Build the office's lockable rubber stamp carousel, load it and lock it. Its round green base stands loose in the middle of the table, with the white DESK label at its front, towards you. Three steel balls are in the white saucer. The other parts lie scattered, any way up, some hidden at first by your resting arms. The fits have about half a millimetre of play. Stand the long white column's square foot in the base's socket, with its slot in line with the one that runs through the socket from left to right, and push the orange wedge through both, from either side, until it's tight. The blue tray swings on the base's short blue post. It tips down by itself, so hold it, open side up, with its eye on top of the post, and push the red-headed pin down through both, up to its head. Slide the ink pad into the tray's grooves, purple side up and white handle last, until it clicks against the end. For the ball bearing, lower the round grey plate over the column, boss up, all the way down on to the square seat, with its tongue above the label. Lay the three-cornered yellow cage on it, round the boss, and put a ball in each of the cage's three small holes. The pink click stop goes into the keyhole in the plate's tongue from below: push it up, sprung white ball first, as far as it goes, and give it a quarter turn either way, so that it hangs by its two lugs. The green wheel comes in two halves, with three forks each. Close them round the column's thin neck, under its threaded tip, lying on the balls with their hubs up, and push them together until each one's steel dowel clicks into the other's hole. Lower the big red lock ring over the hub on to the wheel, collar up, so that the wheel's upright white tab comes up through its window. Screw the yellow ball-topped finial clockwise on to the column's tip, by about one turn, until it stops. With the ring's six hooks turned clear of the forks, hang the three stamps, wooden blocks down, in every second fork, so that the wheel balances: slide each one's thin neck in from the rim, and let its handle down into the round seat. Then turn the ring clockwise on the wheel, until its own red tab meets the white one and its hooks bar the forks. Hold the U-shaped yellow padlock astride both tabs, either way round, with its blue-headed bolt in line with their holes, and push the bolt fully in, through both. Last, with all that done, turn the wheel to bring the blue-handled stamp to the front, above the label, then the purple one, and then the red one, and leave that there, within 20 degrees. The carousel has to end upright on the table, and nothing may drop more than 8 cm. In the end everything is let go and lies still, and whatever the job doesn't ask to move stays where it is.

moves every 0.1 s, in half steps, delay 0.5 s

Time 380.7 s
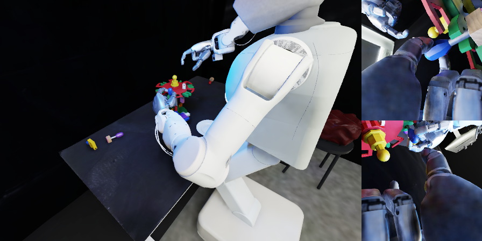C538 R511580466452579463576517437061e614497485 L485605443543499590410499543019e511591319

L502506501
L502506501
L500506500
L500504500e513510502
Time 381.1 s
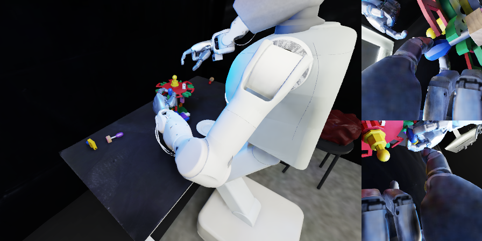C538 R511580466452579463576517437061e614497485 L485606444543499590410500543019e513592320

Le512510501
hold
hold
hold
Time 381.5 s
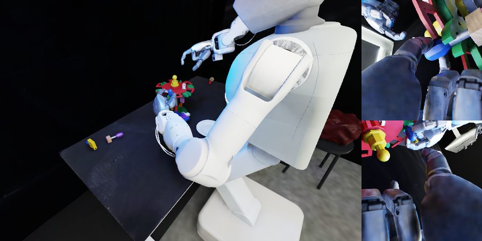C538 R511580466452579463576517437061e614497485 L485608444543499590410500543019e513593320

L502502501500500500519
L502500501500500500519
L500500500500500500514
hold
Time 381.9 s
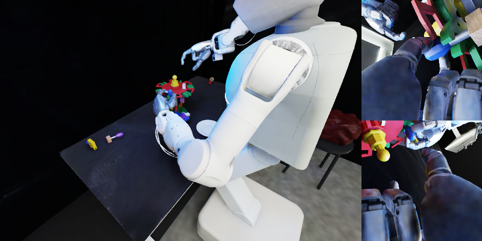C538 R511580466452579463576517437061e614497485 L485608444543499590410499543019e515594321

hold
hold
hold
hold
hold
